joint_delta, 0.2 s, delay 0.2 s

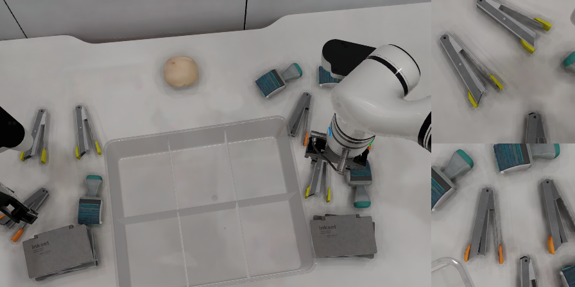R joints 72 100 36 38 80 -69 -122, 409 -153 66, 5 -4 -100, -35 -94 2, 46. L joints -51 -80 145 37 -100 -59 46, 393 339 50, 4 -9 -100, -71 -70 3, 47. Camera 162 54 939, 32 -3 -95, -10 -99 0

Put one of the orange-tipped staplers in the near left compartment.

R500500500500500500500499 L501444506450514550504501
